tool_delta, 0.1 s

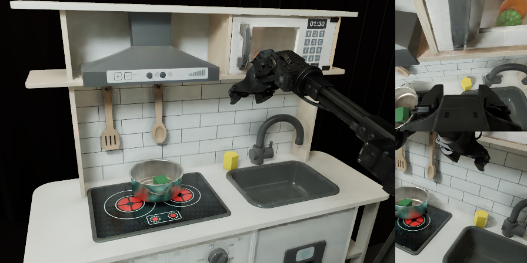R 111 189 683, -21 62 76, 97 0 26, 49. Camera 410, 1 37 93, 100 -4 0

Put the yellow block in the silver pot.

R474509552501487499501
